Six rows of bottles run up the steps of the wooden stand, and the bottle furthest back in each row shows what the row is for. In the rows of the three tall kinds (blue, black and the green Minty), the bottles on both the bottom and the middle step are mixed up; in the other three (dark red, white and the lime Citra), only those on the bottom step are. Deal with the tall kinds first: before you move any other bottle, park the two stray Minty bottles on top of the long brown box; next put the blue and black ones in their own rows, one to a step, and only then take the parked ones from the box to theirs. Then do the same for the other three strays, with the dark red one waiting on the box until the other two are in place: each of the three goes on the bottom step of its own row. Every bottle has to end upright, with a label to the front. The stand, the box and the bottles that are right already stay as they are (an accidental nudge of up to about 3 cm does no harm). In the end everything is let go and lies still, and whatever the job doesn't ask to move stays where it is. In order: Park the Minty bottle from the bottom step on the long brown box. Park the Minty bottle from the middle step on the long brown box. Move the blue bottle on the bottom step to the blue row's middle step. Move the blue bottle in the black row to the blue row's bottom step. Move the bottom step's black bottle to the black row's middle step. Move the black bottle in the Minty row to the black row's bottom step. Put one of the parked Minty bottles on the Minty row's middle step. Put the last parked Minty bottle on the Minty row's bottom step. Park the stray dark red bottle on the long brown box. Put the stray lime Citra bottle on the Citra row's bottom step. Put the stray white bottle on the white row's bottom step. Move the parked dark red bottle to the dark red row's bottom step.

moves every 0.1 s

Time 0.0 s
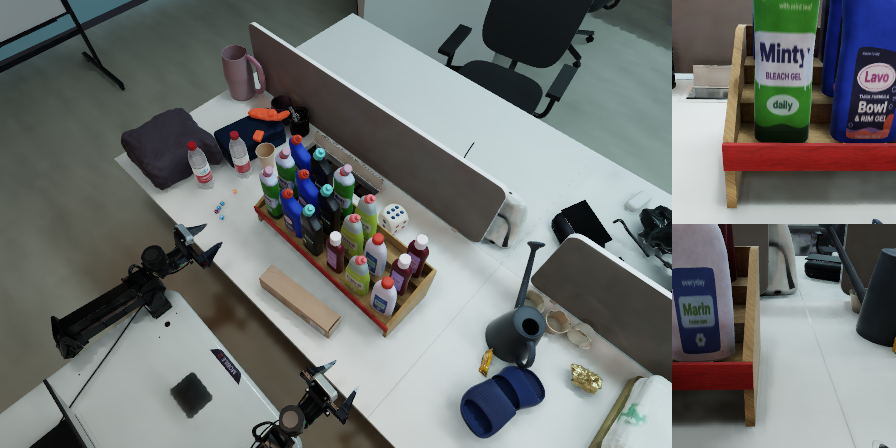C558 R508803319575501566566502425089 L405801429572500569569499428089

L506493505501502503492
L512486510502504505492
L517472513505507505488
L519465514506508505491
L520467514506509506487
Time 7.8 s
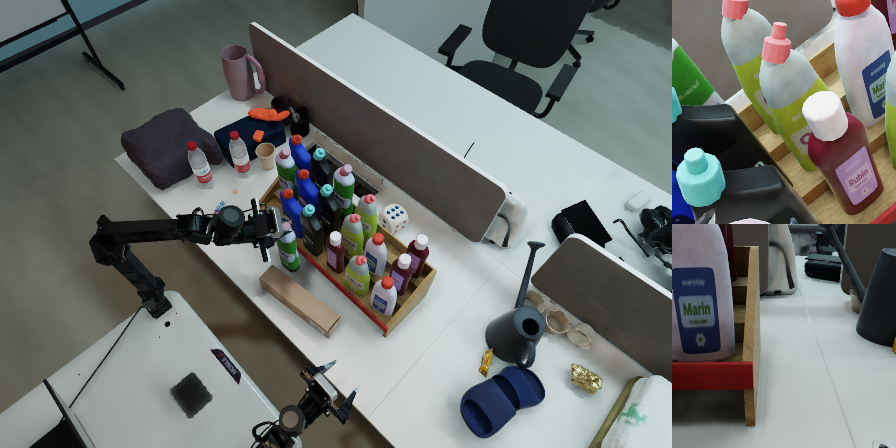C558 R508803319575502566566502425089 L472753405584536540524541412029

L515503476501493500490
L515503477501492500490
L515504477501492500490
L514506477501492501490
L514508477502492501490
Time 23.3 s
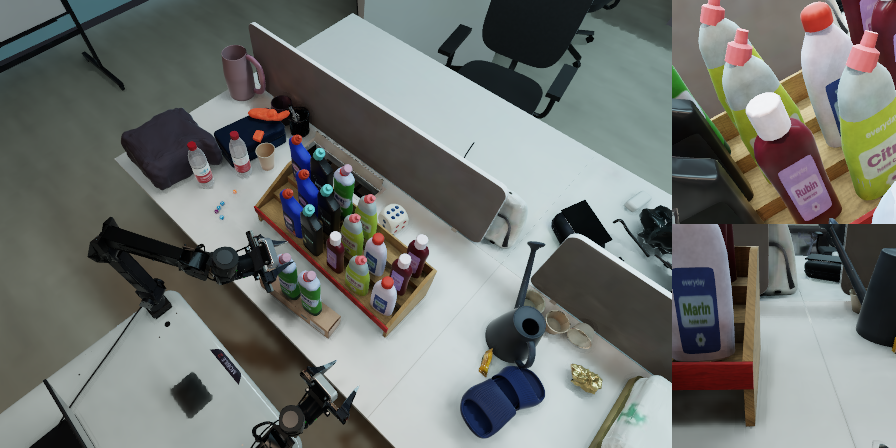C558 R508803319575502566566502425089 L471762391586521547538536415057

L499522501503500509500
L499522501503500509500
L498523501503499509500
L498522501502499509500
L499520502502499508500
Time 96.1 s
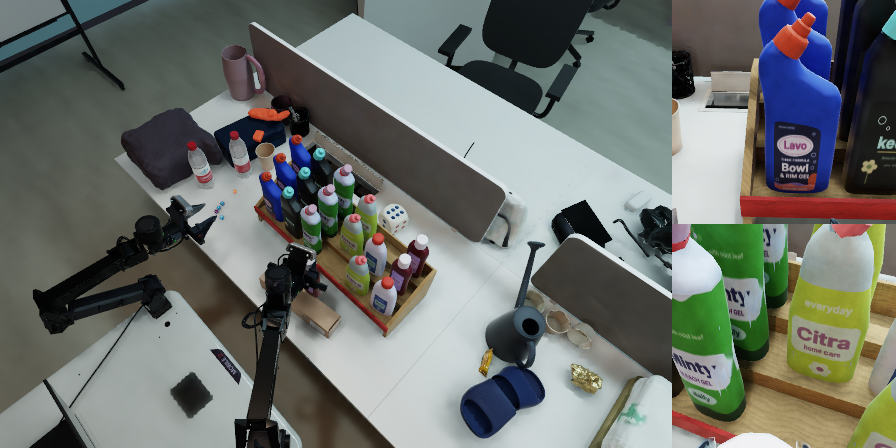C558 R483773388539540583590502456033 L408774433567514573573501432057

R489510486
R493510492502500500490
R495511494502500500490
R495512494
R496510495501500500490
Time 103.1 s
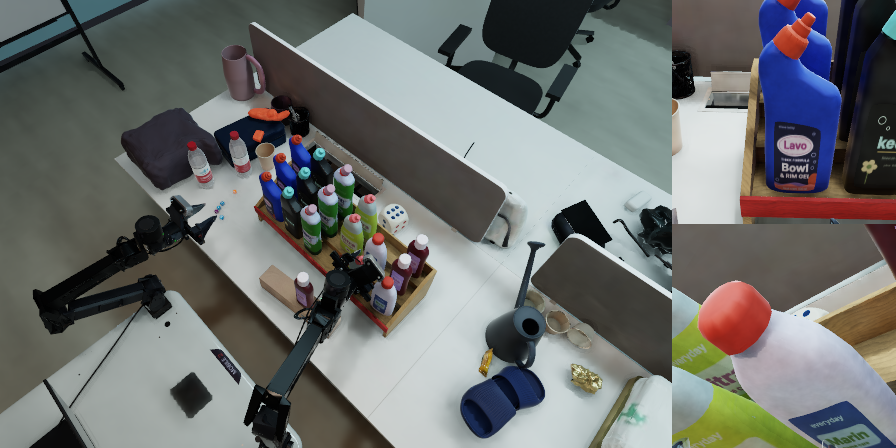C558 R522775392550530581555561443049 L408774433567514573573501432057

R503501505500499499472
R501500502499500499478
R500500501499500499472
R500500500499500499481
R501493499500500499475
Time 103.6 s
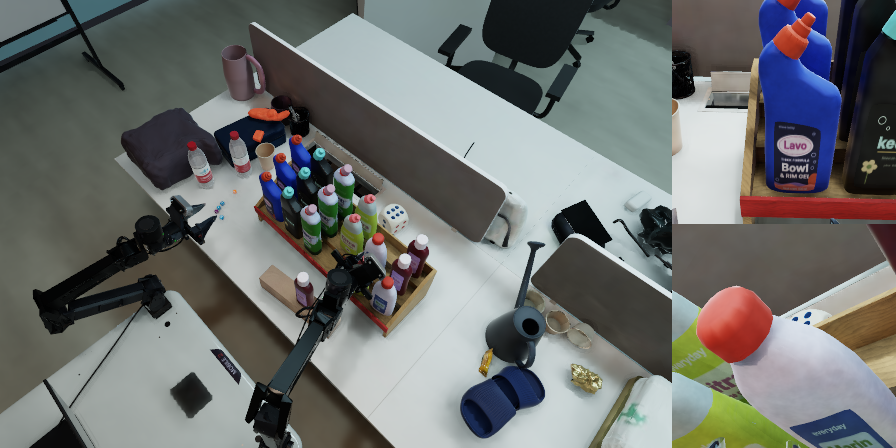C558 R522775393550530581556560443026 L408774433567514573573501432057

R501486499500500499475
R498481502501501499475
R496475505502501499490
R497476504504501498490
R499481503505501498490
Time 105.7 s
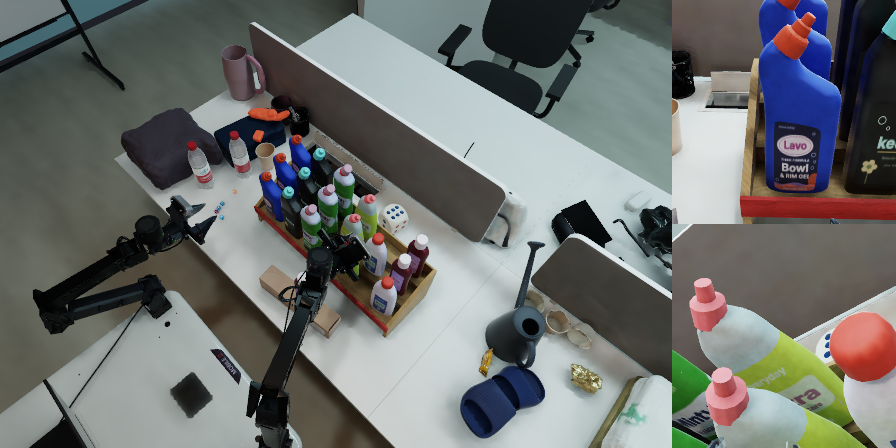C558 R513763403555528579553561441026 L408774433567514573573501432057

R482517520496508501490
R490513512497506501490
R494515507498505500490
R497517506499505500490
R498518506499505499490
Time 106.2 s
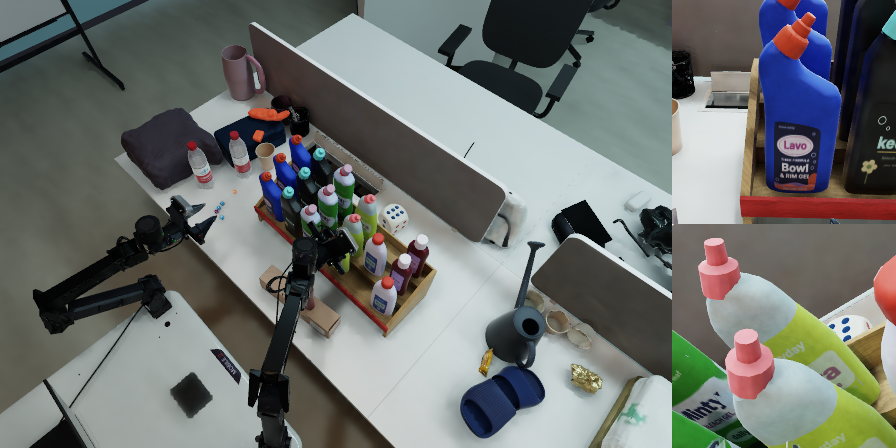C558 R507767409560528575549561438026 L408774433567514573573501432057

R495519506498502500490
R498514503
R501513500
R502514499498502500490
R502517499497502500490
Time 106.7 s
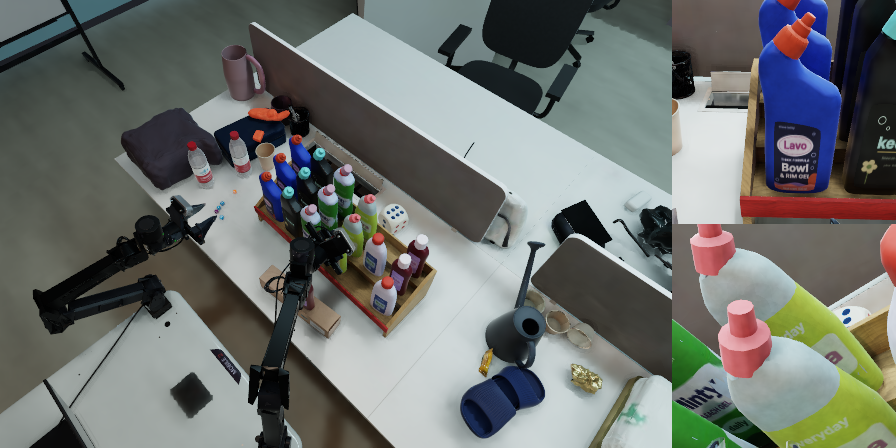C558 R506770410560528575549561438026 L408774433567514573573501432057

R502517499497502500490
R502516499497502500490
R501514499497501500533
R500511500498500500533
R500511500497500500526
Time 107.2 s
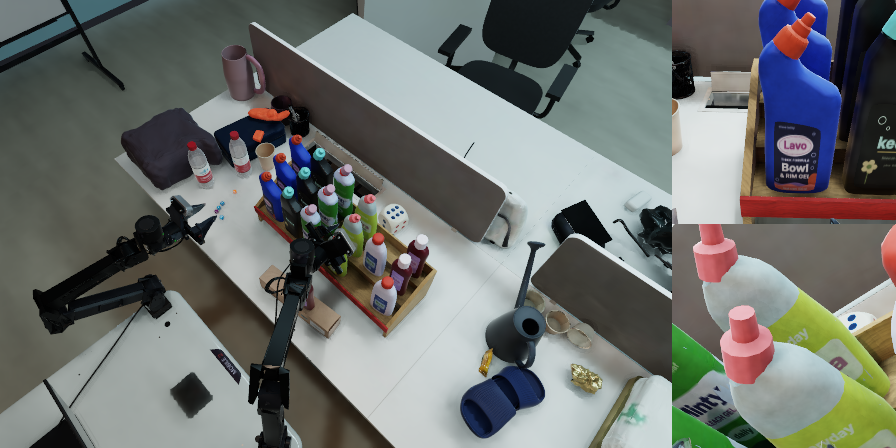C558 R506770411561525575548564440054 L408774433567514573573501432057

R499519498493500501506
R499523497492500501500
R499523497492500501500
R499524497492500501500
R499520498493500501500
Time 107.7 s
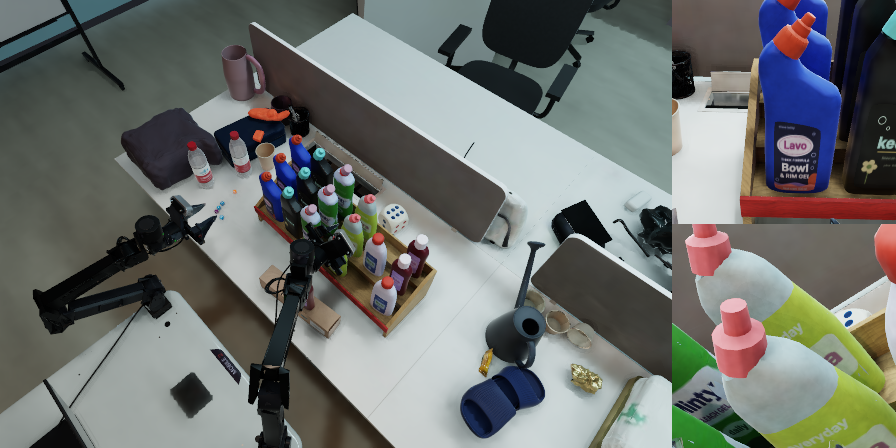C558 R506772410561527575548562438057 L408774433567514573573501432057

R500514499495500500500
R500509500497500500500
R500506500
R500503500
hold
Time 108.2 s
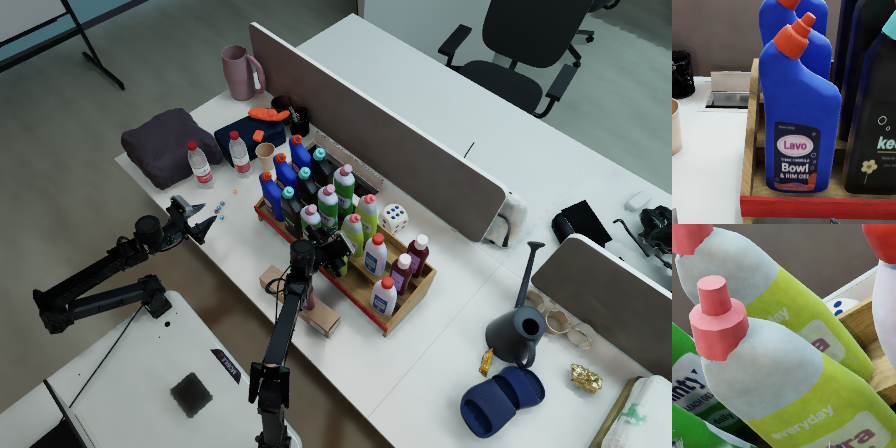C558 R506774410561529574548560436057 L408774433567514573573501432057

hold
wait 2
R494496491
R488491482
R488485473499498497500
R493482469499497495500
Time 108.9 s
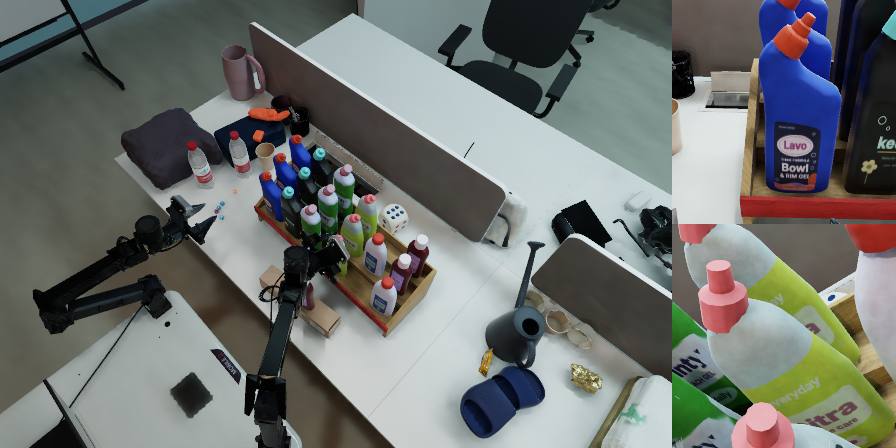C558 R502772403560530574550558436057 L408774433567514573573501432057

R503488468495495491500
R510493469492492488500
R517495470491491487500
R518495472492490487500
R519496474493490488500
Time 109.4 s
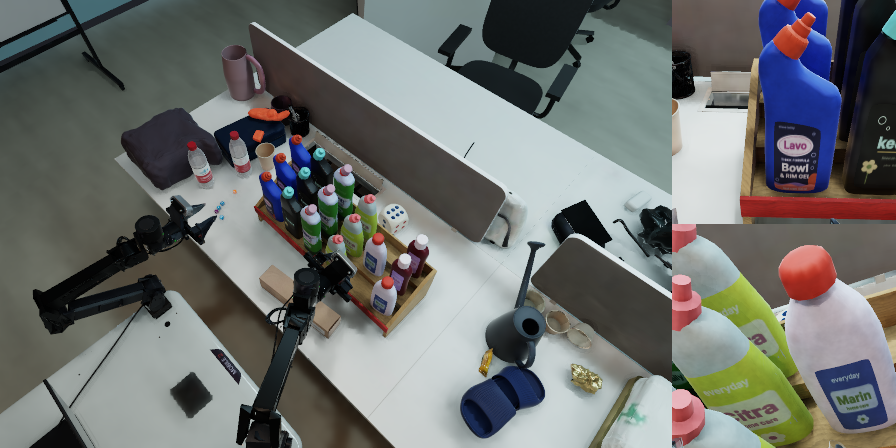C558 R508771388557530577566539436057 L408774433567514573573501432057

R519497476494490489500
R520496477495490489500
R520496477495491489500
R521496477495491489500
R520496477495491489500
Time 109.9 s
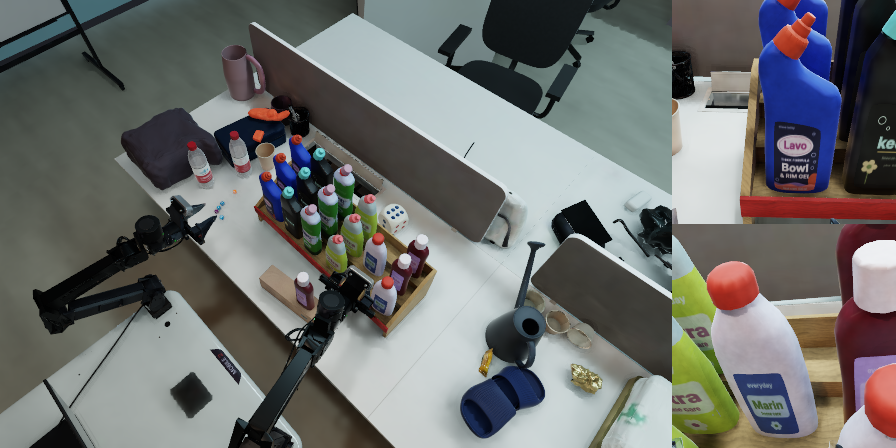C558 R520771375552529580578521441057 L408774433567514573573501432057

R511497486497494493500
R509498489498494494500
R510499488497494494500
R513498486497495494500
R506497492498496496500
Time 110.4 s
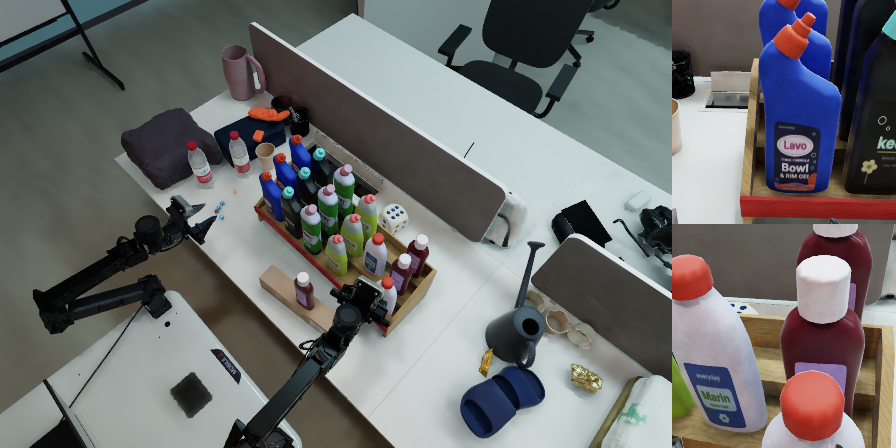C558 R527772368550529581583510445057 L408774433567514573573501432057

R504498494499496497500
R505498494499496497500
R506497493499497497500
R504498494499497498500
R503497495500497498500
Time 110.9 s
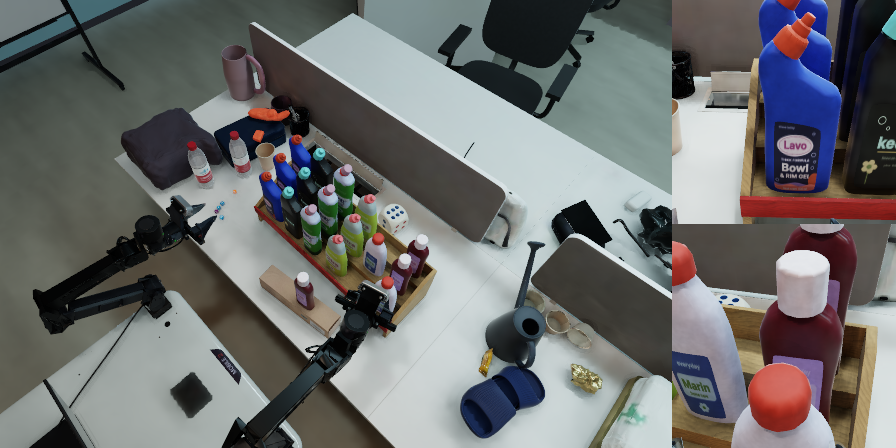C558 R530772365548530582585505448057 L408774433567514573573501432057

R503496495500497498500
R504496495500497497500
R502497497500498498500
R500496499
R499496500
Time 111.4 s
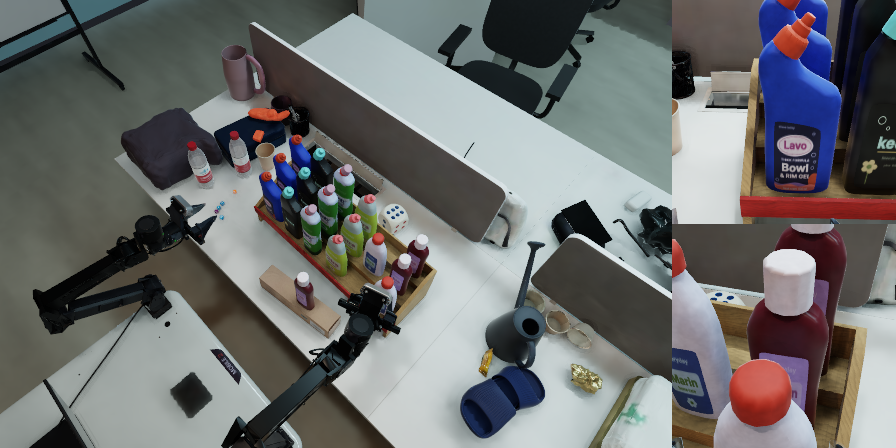C558 R531772363548530582586503449057 L408774433567514573573501432057

R499496500
R499496500
R499496501
R499496500
R499496500
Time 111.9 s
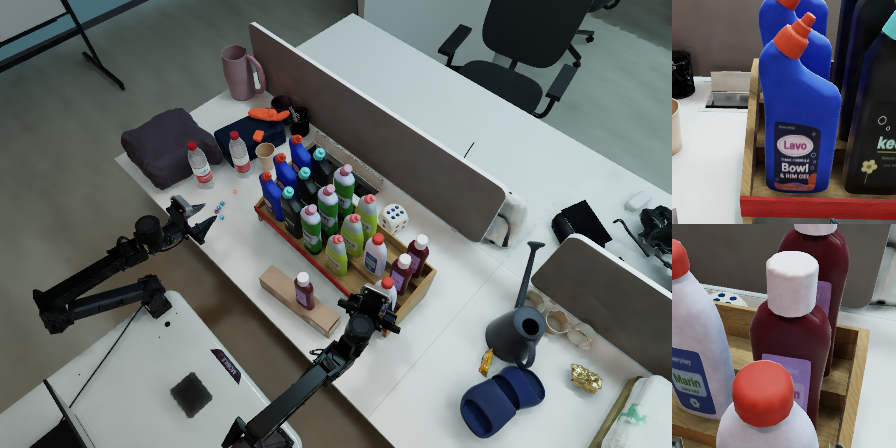C558 R531772363547530583586503450057 L408774433567514573573501432057

R500498500
hold
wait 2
R504504509
R509508518500499500500
R512512523
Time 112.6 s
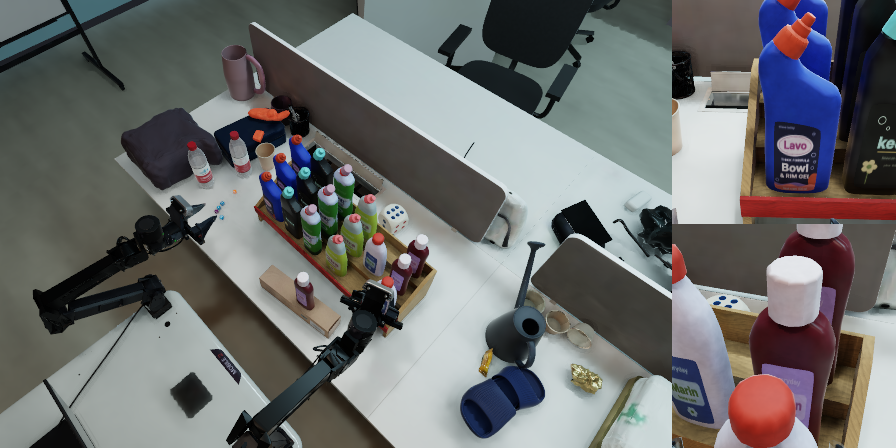C558 R533774367546530584587503451057 L408774433567514573573501432057

R512512524501499500500
R511509523
R511508521
R508505515501500499487
R506504510500501499487
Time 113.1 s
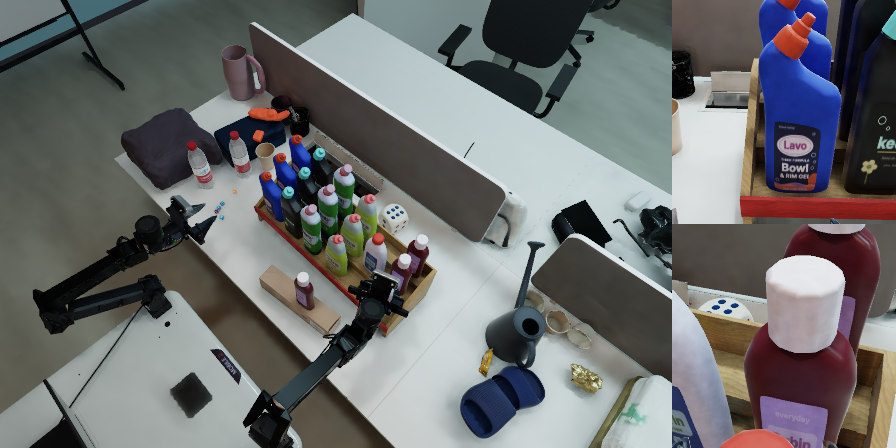C558 R538778376545529584588503452049 L408774433567514573573501432057

R503501505500501499472
R502500503500501499478
R501499501500500500473
R501499501500500500474
R501492500501500499467
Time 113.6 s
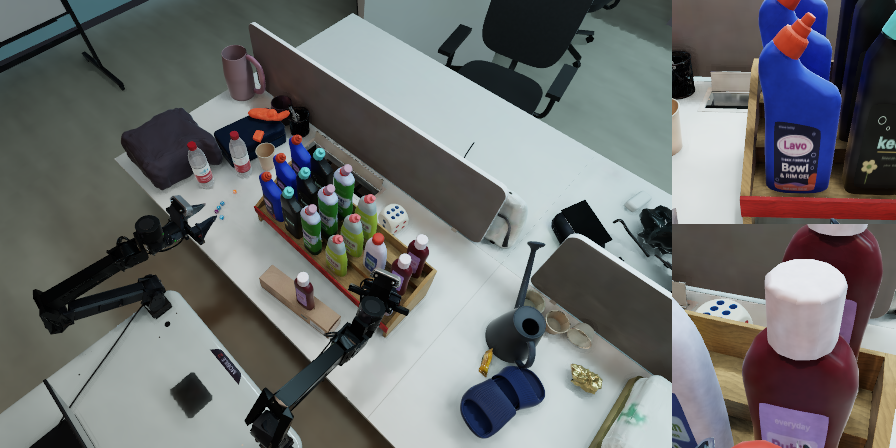C558 R538779377545530584588503452034 L408774433567514573573501432057

R501486500501501499467
R498480502501501499467
R496475505502502499490
R497476505504501498490
R498482503504500498490
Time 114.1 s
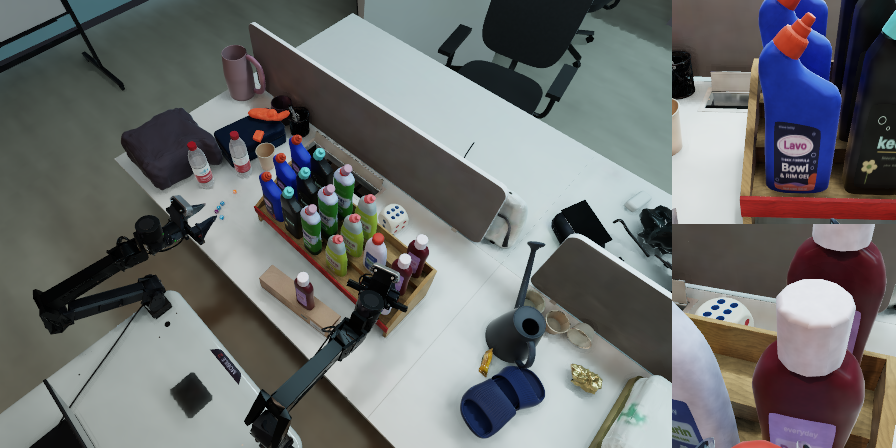C558 R537776378546533583587504451034 L408774433567514573573501432057

R500486501504500498490
R501485501504500497490
R501484501504500497490
R501484501504500497490
R501486501504500497490
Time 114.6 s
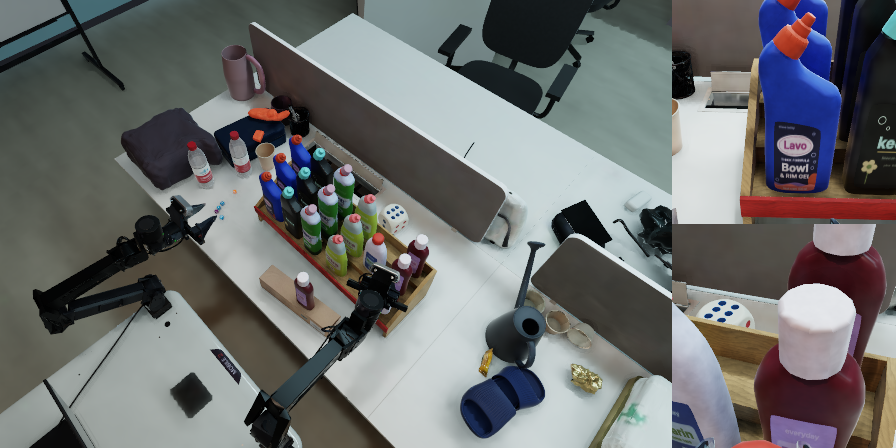C558 R537775378546532583587504451034 L408774433567514573573501432057

R500489501503500497490
R500494500
R500498500
hold
hold
R494494506500502500490
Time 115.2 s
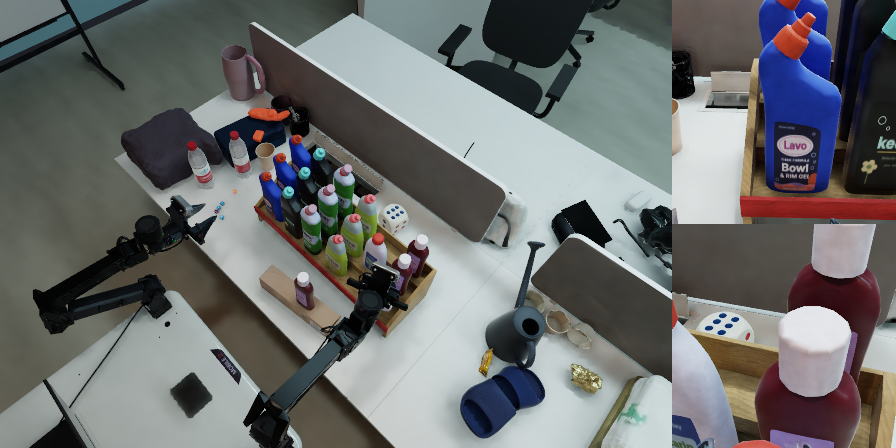C558 R537772378547529583587503450034 L408774433567514573573501432057

R487490512500505501490
R479491519500507501490
R476497522499508502490
R477506522498509502490
R482512519498510501490
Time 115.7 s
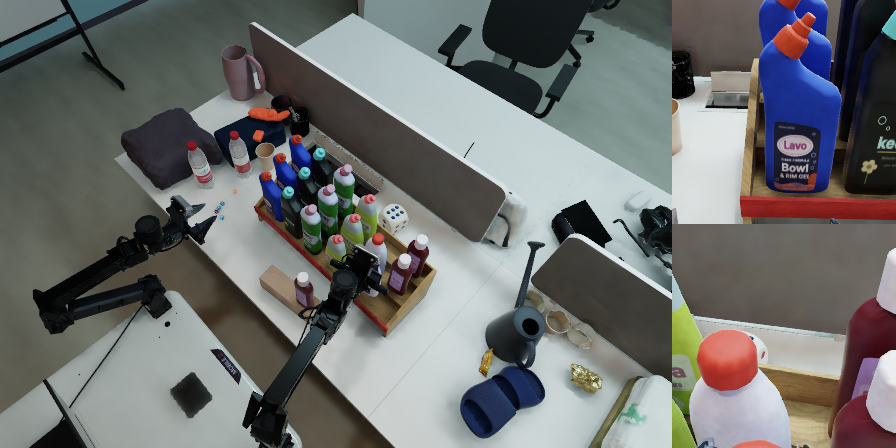C558 R526768389554528579582503443034 L408774433567514573573501432057

R490512512498508501490
R495513508500506500490
R497512506501505500490
R497515506500505500490
R495517507499503500490
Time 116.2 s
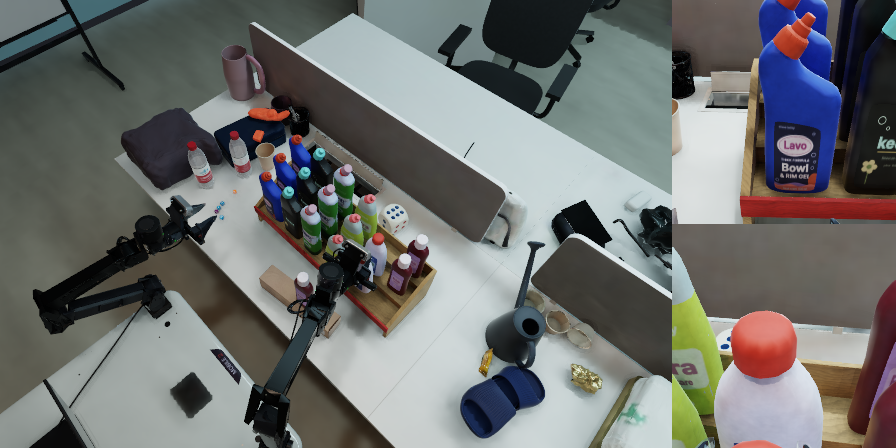C558 R522772393560528575578503437034 L408774433567514573573501432057

R498513504
R501511500
R503511499
R502514499
R502514499
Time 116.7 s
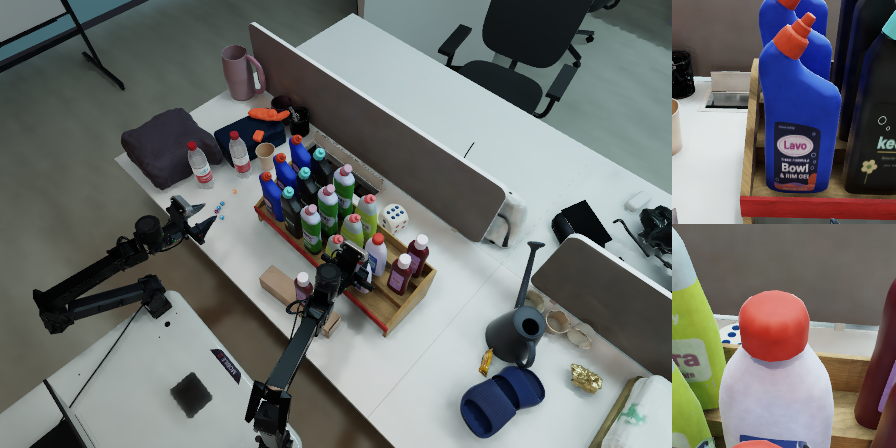C558 R521776394560527575578503437034 L408774433567514573573501432057

R502514499498502501490
R501511499498501501525
R501509500498500501525
R500509500498500501521
R499516498495500502500
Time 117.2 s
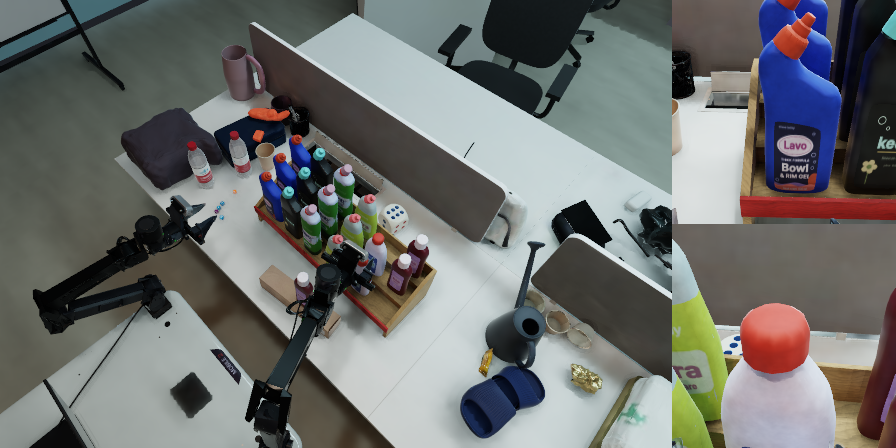C558 R521774394561524576577504437057 L408774433567514573573501432057

R499518498494500502500
R499518498494500502500
R499519498494500502500
R499517498495500502500
R500514498496500502500
R500508499
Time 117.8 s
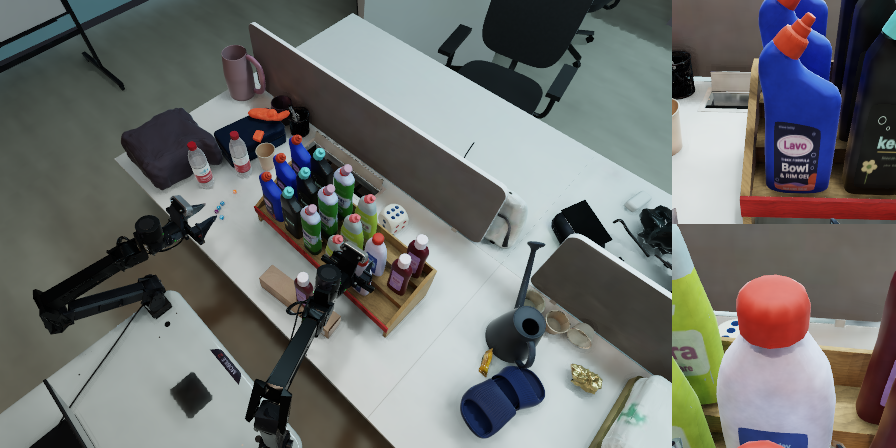C558 R521777394560528575577503437058 L408774433567514573573501432057

R500505500
R500503500
hold
hold
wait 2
R493495492
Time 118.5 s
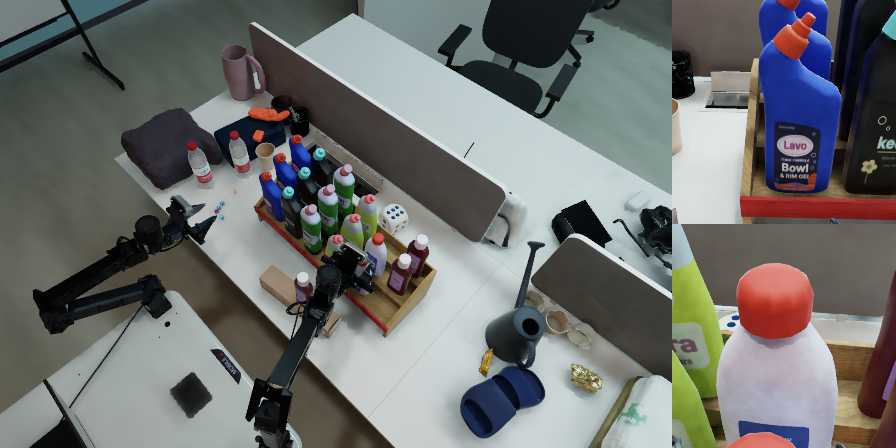C558 R521779393560529575578503437058 L408774433567514573573501432057

R487491483
R481485478501500501500
R479484477503500503500
R475489478505499507500
R473492480506498509500
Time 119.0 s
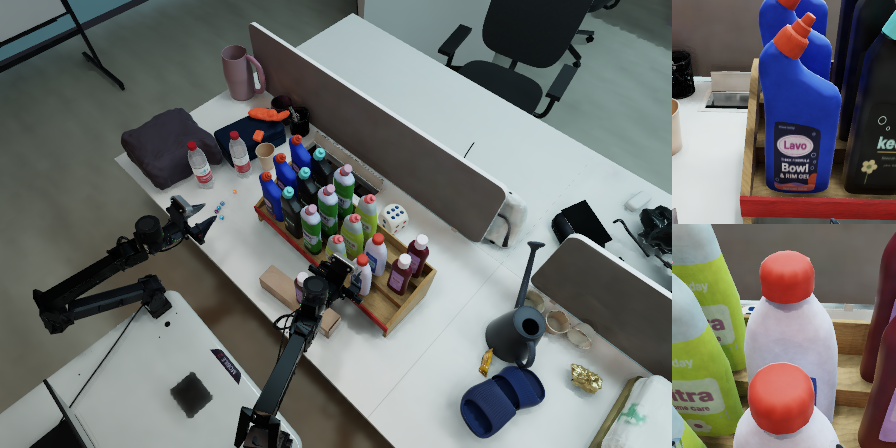C558 R511773384557529577578510439058 L408774433567514573573501432057

R471494483507496509500
R469495485507495508500
R468496486506494507500
R468497487506494506500
R468499487505493504500
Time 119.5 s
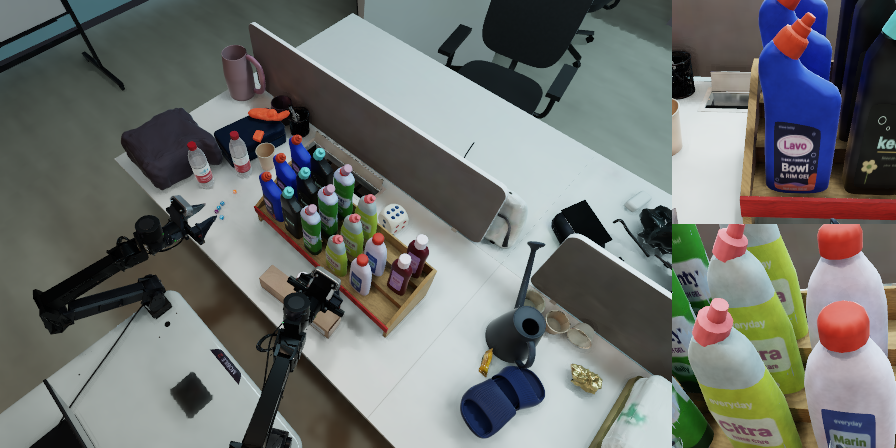C558 R496772376546527584581524447058 L408774433567514573573501432057

R467499487504493503500
R468498488503493500500
R470500489501494498500
R482501492500497497500
R486502493497498494500
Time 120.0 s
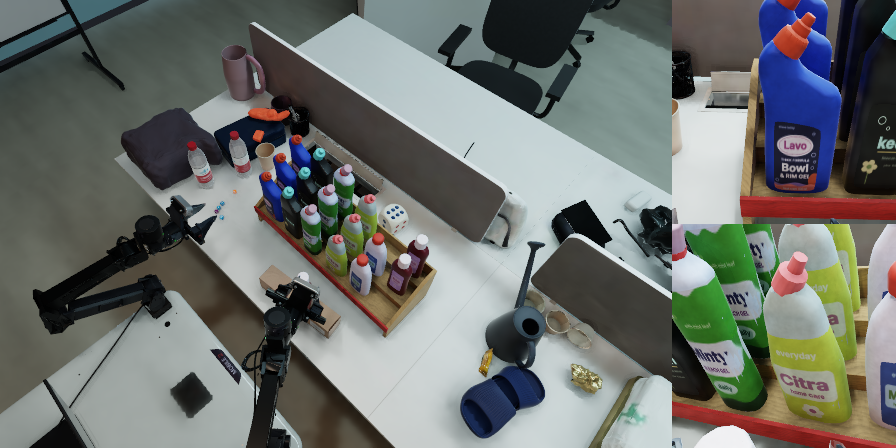C558 R482772371537525589586526457058 L408774433567514573573501432058

R487503493495498492500
R486504493495498492500
R490504494496499493500
R492504495496499493500
R494503495496499493500
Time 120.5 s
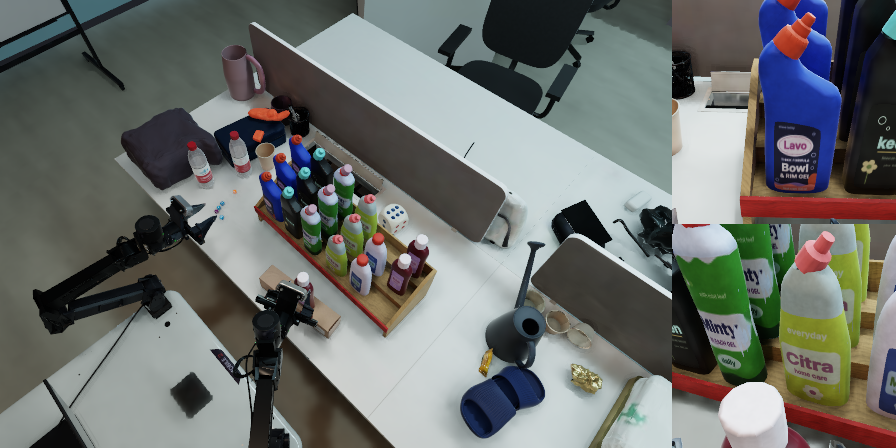C558 R476774369536527589590514459058 L408774433567514573573501432058

R495502495496499494500
R495502496496500494500
R495503496496500494500
R495502496496499494500
R498501497498500496500
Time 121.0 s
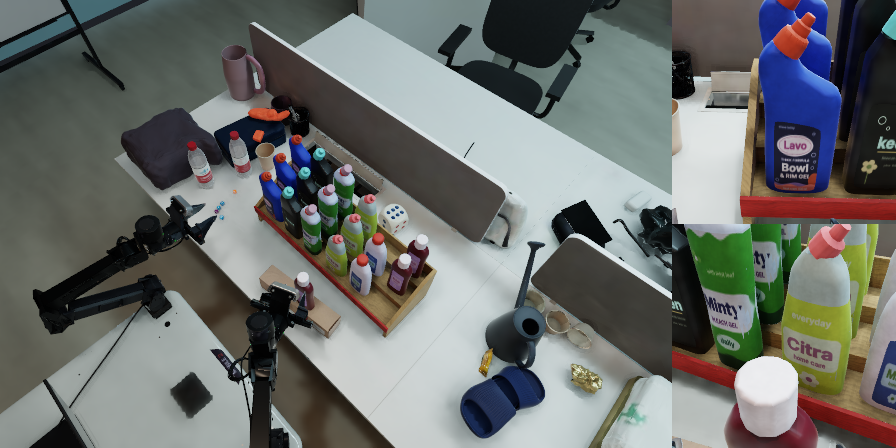C558 R473776367536530588592505461058 L408774433567514573573501432058

hold
hold
R501498500
R501498500
hold
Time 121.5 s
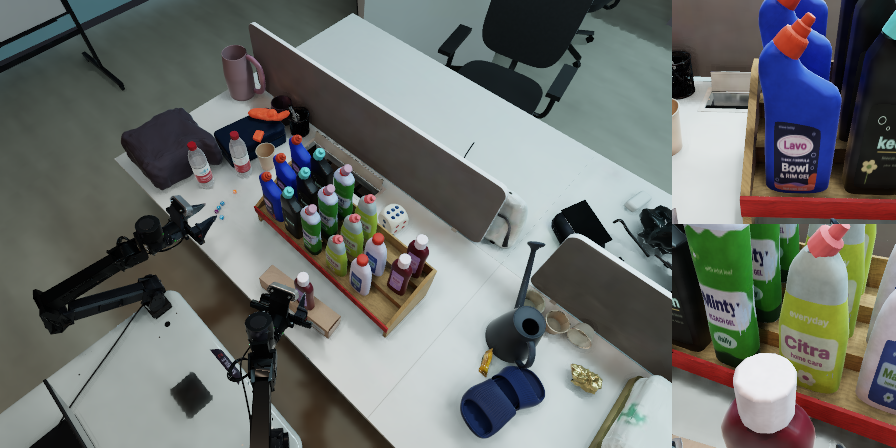C558 R473776367537530588592504460058 L408774433567514573573501432058

hold
hold
hold
R503503509
R506507518
R508510525
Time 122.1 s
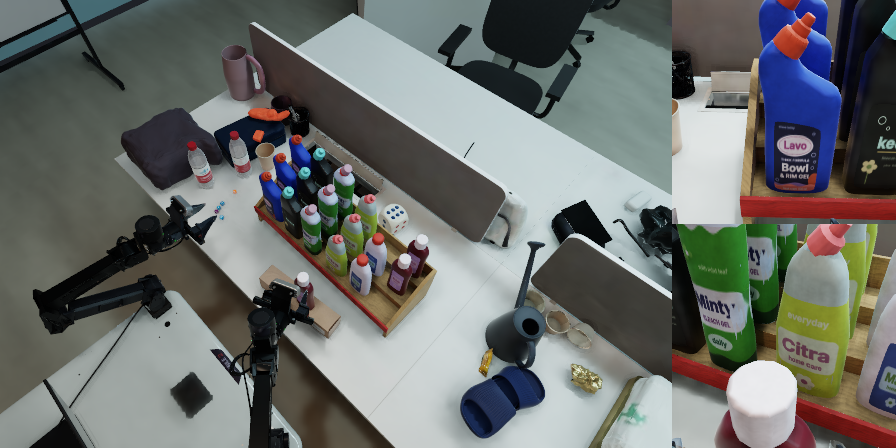C558 R475779371538530587591503459058 L408774433567514573573501432058

R509508527
R508506525
R507506522
R503502513
R502500508502499500487
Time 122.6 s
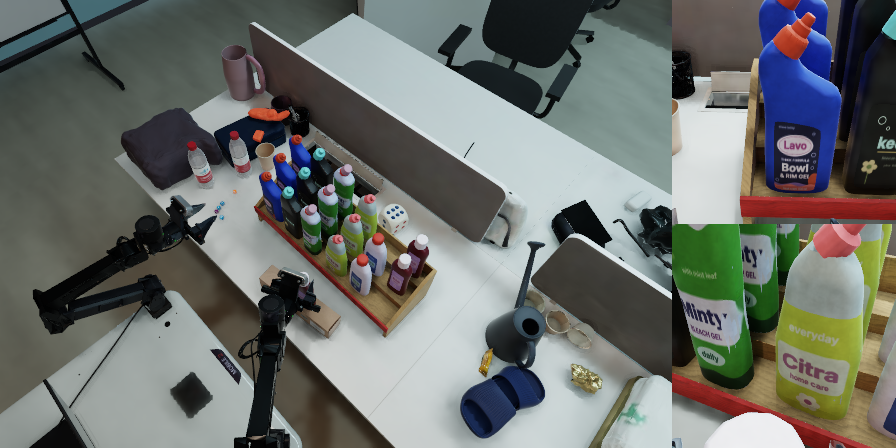C558 R479783380538530588591503459055 L408774433567514573573501432058

R502499508502499500487
R501500506501499500472
R500499503500499500478
R500497501500499500472
R499497501500499500474
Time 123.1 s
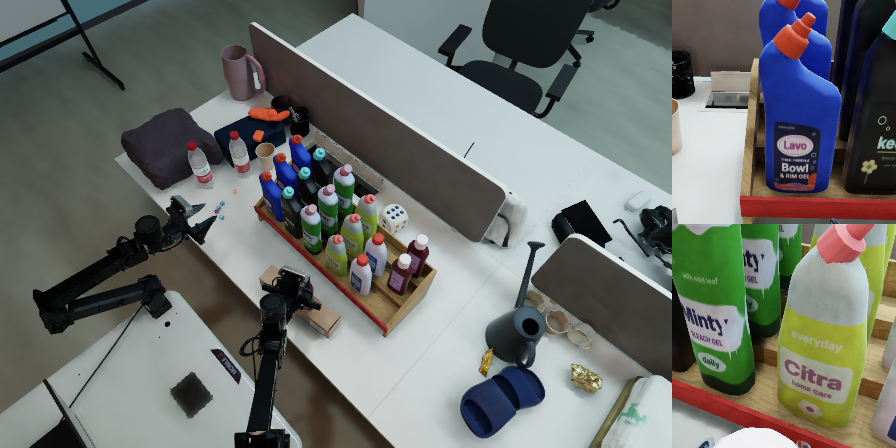C558 R479783382538529588592503460033 L408774433567514573573501432058

R499491501501499500467
R500485501501500500467
R502480500502500500467
R505475500503501500490
R504476501505500500490
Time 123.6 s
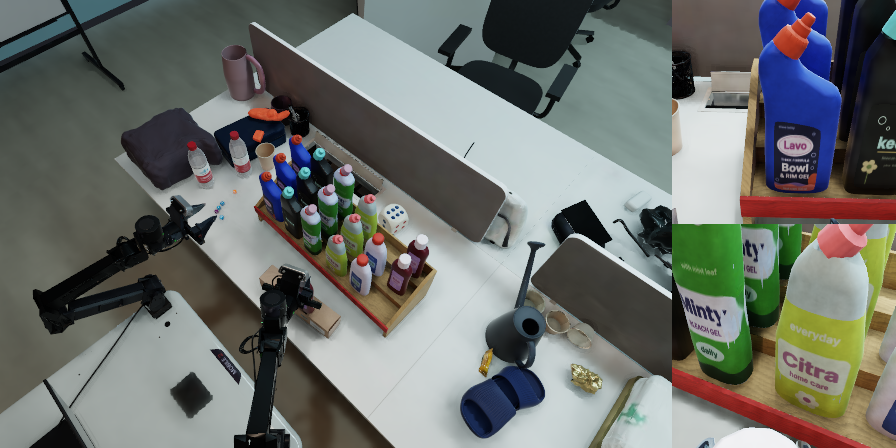C558 R479782381537534586592501460033 L408774433567514573573501432058

R503476502507500500490
R501478503508500500490
R501478503508501500490
R501477503508501500490
R502477503508501500490
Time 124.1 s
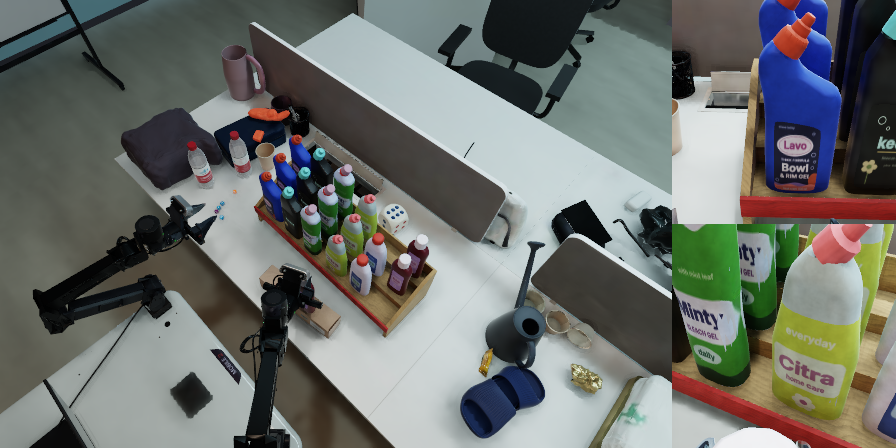C558 R480780381537533587592501460033 L408774433567514573573501432058

R501481502507501500490
R501488501505501500490
R501495500
R500498500
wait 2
R509491499
